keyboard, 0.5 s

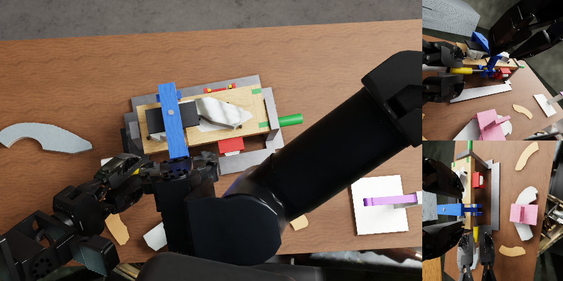R -52 853 135, -7 92 38, -98 0 -19, 48. L -132 921 132, 61 52 60, 14 67 -73, 15. Camera 1266, 0 98 20, 100 0 0

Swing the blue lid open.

R> a2 f22 w12 x2 L> x5
